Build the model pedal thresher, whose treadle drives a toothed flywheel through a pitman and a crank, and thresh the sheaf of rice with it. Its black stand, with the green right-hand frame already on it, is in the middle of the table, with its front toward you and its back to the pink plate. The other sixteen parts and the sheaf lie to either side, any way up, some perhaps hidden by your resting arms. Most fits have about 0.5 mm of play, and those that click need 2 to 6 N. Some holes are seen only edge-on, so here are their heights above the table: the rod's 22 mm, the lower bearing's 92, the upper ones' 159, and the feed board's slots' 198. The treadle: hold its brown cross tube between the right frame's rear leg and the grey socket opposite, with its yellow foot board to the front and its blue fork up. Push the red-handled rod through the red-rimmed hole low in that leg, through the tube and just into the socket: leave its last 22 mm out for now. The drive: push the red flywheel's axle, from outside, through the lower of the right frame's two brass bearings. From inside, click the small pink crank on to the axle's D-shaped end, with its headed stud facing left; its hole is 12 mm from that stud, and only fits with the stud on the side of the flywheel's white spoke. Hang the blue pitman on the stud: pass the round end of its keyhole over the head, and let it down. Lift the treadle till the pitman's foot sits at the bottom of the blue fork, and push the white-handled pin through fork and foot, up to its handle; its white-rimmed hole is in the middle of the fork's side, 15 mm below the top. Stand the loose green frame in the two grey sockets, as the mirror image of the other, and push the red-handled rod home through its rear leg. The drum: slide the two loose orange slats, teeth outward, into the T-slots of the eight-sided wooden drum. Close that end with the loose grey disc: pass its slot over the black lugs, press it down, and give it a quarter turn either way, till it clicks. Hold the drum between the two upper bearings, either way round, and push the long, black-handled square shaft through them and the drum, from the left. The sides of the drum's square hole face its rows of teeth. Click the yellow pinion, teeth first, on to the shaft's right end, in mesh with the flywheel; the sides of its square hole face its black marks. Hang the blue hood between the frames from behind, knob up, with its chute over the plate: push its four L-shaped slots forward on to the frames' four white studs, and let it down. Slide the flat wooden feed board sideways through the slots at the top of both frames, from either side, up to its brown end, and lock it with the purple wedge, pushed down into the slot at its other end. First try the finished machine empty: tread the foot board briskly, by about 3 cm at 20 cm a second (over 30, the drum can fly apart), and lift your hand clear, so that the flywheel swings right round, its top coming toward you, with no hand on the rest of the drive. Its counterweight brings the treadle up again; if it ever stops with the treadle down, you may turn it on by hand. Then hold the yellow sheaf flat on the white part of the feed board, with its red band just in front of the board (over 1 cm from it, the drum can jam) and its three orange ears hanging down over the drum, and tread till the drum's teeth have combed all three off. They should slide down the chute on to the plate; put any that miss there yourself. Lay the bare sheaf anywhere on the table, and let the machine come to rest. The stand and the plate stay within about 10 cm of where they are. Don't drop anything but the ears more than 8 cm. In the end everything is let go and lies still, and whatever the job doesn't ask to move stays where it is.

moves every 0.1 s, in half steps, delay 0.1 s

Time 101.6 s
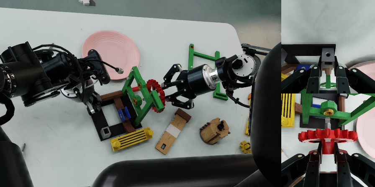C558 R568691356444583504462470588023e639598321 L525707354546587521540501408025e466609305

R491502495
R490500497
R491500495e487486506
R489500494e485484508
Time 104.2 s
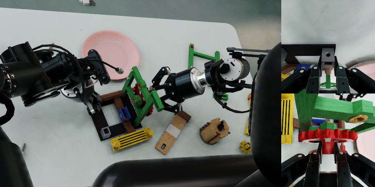C558 R559691352445583504462470588023e634595323 L525707354546587521540501408025e466609305

L500502500500500500518
L500502500500500500514
hold
hold
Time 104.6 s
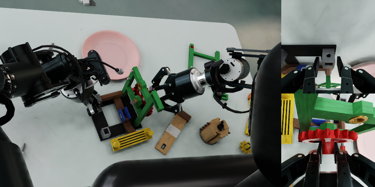C558 R559691352444583504462471588023e634595323 L525707354546587520540500408042e465609304

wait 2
L491482495
L481462491
L475452493
L475450495
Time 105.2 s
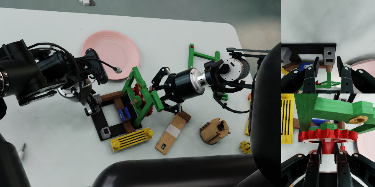C558 R559691352444583504462471588023e634595323 L522702352546587520540500408042e462606303

L484470498
L496488501
L502498498
hold
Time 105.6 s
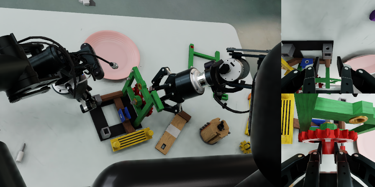C558 R559691352444583504462471588023e634595323 L520698352546587521540501408042e458602301

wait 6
L482504498498492498500
L465510493498484498500
L441518486496472497500
L434518481495466495500
L454512486496478497500
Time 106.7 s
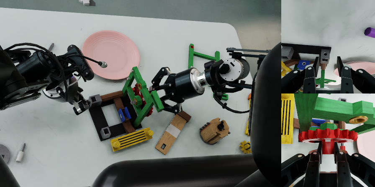C558 R559691352444583504462471588023e634595323 L511701350544586527556497417042e453603297

L456510484496476497500
L446508481495466493500
L433512471491462495500
L437508471491460495500
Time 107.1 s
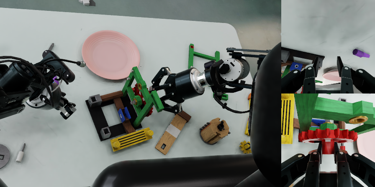C558 R559691352444583504462471588023e634595323 L500702346541586532572492431042e445603290

L443504470490460497500
L446502468490462497500
L450500469491462495500
L452500469490462497500
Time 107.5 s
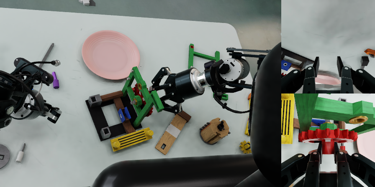C558 R559691352444583504462471588023e634595323 L490702341534587537588485455042e439602282

L454498470490462497500
L458496470490462497500
L458496470488462496500
L460496470488462496500
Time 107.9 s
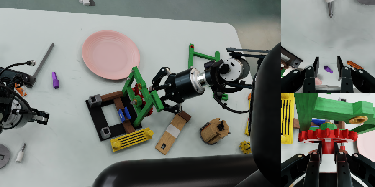C558 R559691352444583504462471588023e634595323 L481701335526589538596480482042e435600276

L459496472490462499500
L460496470490462499500
L460498470490462499500
L457498472490462499500
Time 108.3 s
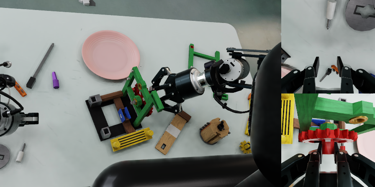C558 R559691352444583504462471588023e634595323 L473700329516591538597478511042e433598271

L457498472490462499500
L453498471490462501500
L452500469490462501500
L451500471492460501500
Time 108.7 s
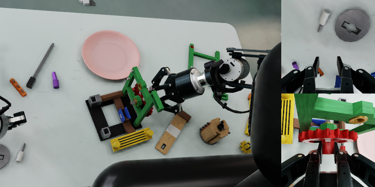C558 R559691352444583504462471588023e634595323 L465700323507594534590479539042e432596266

L448502469492460503500
L448502467489462505500
L444504466489462505500
L444502466491462505500
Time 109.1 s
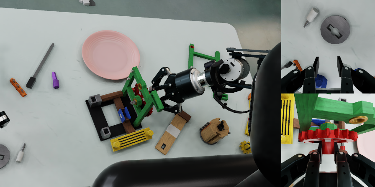C558 R559691352444583504462471588023e634595323 L455700317497596528575484564042e431594263

L438504463491460507500
L439504461491460507500
L439504459491462507500e501482496
L443502460493468507500e500480500
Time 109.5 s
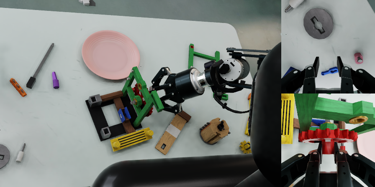C558 R559691352444583504462471588023e634595323 L443701309486597519554491584042e430592261

L457498478495478507500
L466498481497482506500
L470500480497482506500
L473502478496484503500
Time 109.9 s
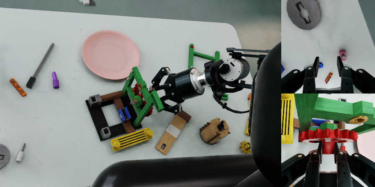C558 R559691352444583504462471588023e634595323 L436700305480597515542495591042e430590261

L476502481496488503500
L480500485496490503500e503488510
L484500486498492502500e504486513
L484498496499494504500
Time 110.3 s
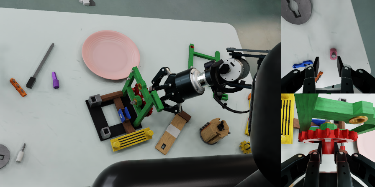C558 R559691352444583504462471588023e634595323 L433701301478597510535498594042e430589261

L485498494499492504500
L487500490498492502500
L487500490498494502500
L489500492
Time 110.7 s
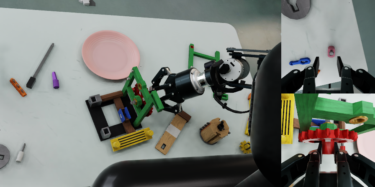C558 R559691352444583504462471588023e634595323 L431700300477597509531499595042e431588261

L493502495e503494508
L495502495e503494508
L496498503
hold
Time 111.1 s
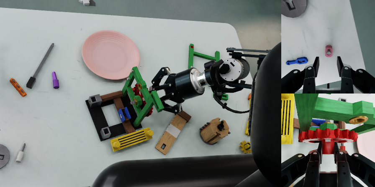C558 R559691352444583504462471588023e634595323 L430700299476597508530499595042e431587262

hold
hold
hold
hold
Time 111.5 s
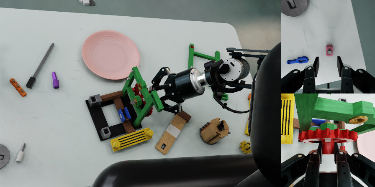C558 R559691352444583504462471588023e634595323 L430700299476597508530499595042e431587262

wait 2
L498516500
L494530501
L496524497
L496520497
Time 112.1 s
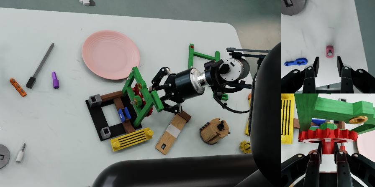C558 R559691352444583504462471588023e634595323 L429704300476597508530499595042e431589264

L498522500
L498522498e507504525
L498518498e507500525
L495508505
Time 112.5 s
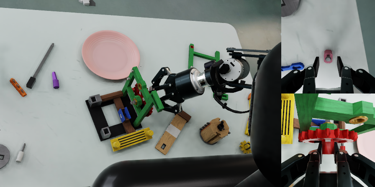C558 R559691352444583504462471588023e634595323 L428708299476597508530500595042e432591267

L497508506
L498512502
L498516498
L500512498
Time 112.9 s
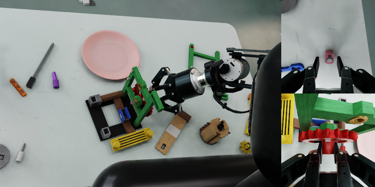C558 R559691352444583504462471588023e634595323 L428710300476597508530499595042e433591269

L502506498498500500466e504498513
L502502500500500500466e505496511
L501498504502502500478
L502498502500500498488
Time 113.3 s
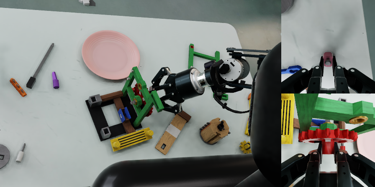C558 R559691352444583504462471588023e633595323 L428711300476597508530500595020e433592271

L502500500500500498488
L498500500500500500488
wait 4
L500476500
L502452502
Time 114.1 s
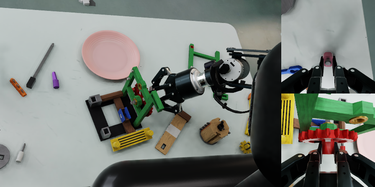C558 R559691352444583504462471588023e633595323 L428709299476597508531500595020e433590269

L525454509502498488490
L546466516503498476490
L560476520504496470490
L566480523507496467490
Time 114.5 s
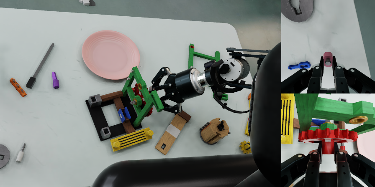C558 R559691352444583504462471588023e633595323 L436702302490599508528495596020e432585265

L546486518505498476490
L542486520505498480490e504490503
L557484524506498473490e503490506
L551486523505500476490
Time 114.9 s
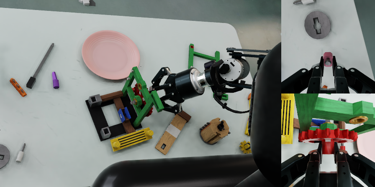C558 R559691352444583504462471588023e633595323 L448699306510599512525486596020e432584264

L549488523505500478490
L561486526505500475490
L555488526505500476490
L555490524505498476490
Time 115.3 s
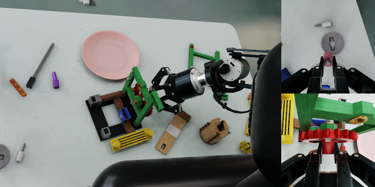C558 R559691352444583504462471588023e633595323 L458696311526595516522479595020e432584265

L563490527505498475490
L559490526505498476490
L559492528505498476490
L563492529505498475490
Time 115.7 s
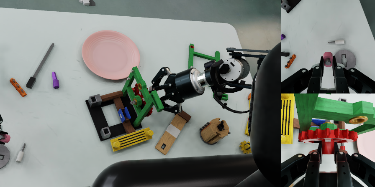C558 R559691352444583504462471588023e633595323 L471693316542588520515471595020e433586268

L563492529505498476490
L563494529503498476490
L567494529503498474490
L567496529505496475490
